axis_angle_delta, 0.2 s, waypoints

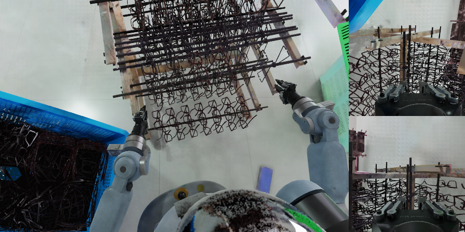R 419 -564 577, 83 -19 -53, -53 5 -85, 25. L 498 27 583, 79 -37 -49, 50 -5 86, 26. Camera 122 37 1389, 35 -13 -93, -35 -94 0

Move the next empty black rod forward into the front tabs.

right position: 4.6 -0.8 -3.9; rotation: 0.93 0.36 -0.04 0.6; gripper: 2.6
left position: 3.9 -0.6 -4.7; rotation: 0.34 0.87 0.36 0.8; gripper: 2.6
